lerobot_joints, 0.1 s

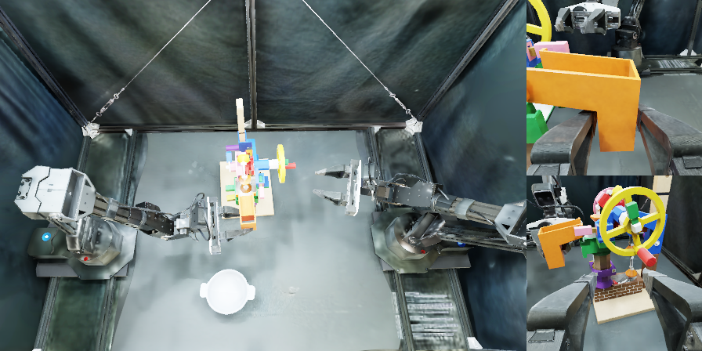R joints -45 -32 76 137 52 -151, 113 -176 221, 20 98 -2, 98 -20 2, 44. L joints 1 8 55 -4 -63 3, 20 15 165, 7 -100 -1, -100 -7 -2, 32. Camera -251 -6 1043, 43 -2 -90, -2 -100 2
{"right_j1.pos": -44.5, "right_j2.pos": -31.9, "right_j3.pos": 75.7, "right_j4.pos": 137.5, "right_j5.pos": 51.6, "right_j6.pos": -151.4, "right_grip.pos": 73, "left_j1.pos": 0.6, "left_j2.pos": 8.2, "left_j3.pos": 55.1, "left_j4.pos": -4.5, "left_j5.pos": -62.7, "left_j6.pos": 3.4, "left_grip.pos": 52}

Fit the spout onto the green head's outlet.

{"right_j1.pos": -44.5, "right_j2.pos": -31.9, "right_j3.pos": 75.7, "right_j4.pos": 137.5, "right_j5.pos": 51.6, "right_j6.pos": -151.4, "right_grip.pos": 74, "left_j1.pos": 0.5, "left_j2.pos": 9.3, "left_j3.pos": 55.4, "left_j4.pos": -4.5, "left_j5.pos": -63.5, "left_j6.pos": 3.2, "left_grip.pos": 43}
